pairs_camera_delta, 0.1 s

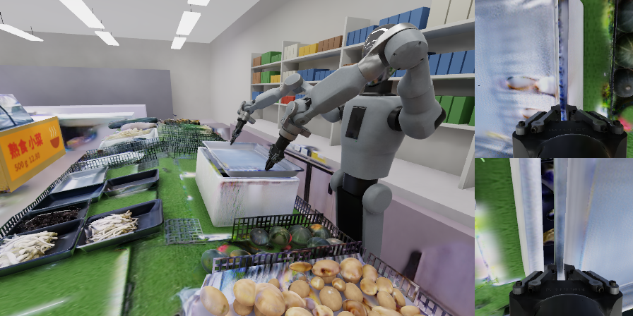R -43 -96 1549, -41 89 -19, 35 -3 -93, 12. L 134 51 1023, -39 79 48, 21 58 -79, 10. Camera 593, 0 -96 -29

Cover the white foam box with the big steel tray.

R: position x=-6 y=-6 z=+5 rotation rx=-0.2 ry=-0.3 rz=+0.7 grip=-12 | L: position x=-6 y=-5 z=+6 rotation rx=+0.0 ry=-0.3 rz=+0.5 grip=-10
